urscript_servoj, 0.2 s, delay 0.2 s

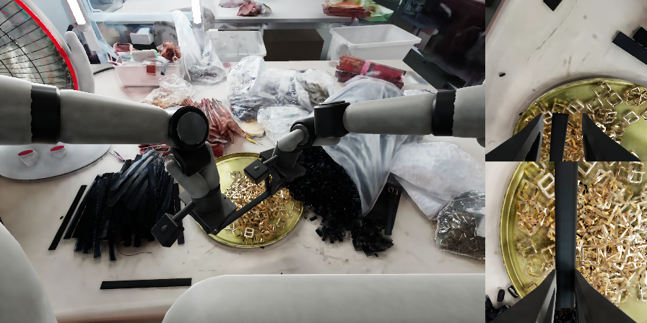R joints -68 32 -84 -92 2 7 -60, 440 -18 95, -17 21 -96, 78 63 0, 16. L joints -74 51 -90 -115 -81 -60 -26, 325 127 116, -2 -1 -100, 71 70 -2, 34. Torso joints 627. Base. Camera 63 63 590, 69 -1 -72, -1 -100 1
servoj([-1.1826, 0.5606, -1.4605, -1.5974, 0.0307, 0.1185, -1.0537]) # right
rq_move(210) # right
servoj([-1.2991, 0.8875, -1.5730, -2.0083, -1.4113, -1.0404, -0.4476]) # left
rq_move(159) # left
set_torso([0.627])
set_base([0.000, 0.000, 0.0000])

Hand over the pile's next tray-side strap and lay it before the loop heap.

servoj([-1.1878, 0.6863, -1.5051, -1.6769, 0.0563, 0.1400, -1.0054]) # right
rq_move(255) # right
servoj([-1.3063, 0.8584, -1.5822, -1.9146, -1.0599, -0.9307, -0.6556]) # left
rq_move(157) # left
set_base([0.000, 0.000, -0.0006])
